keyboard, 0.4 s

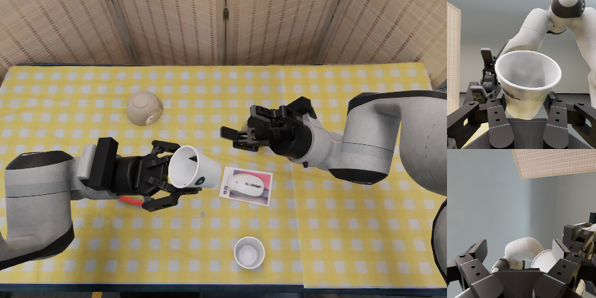R 24 490 266, -82 -57 -2, -57 82 -1, 85. L -57 533 185, 97 -24 -4, -5 -2 -100, 47. Camera 851, 0 92 40, 100 0 0

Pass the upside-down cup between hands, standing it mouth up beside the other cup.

R> d1 f1 x1 L> a5 f42 s21 i1 e1 j7
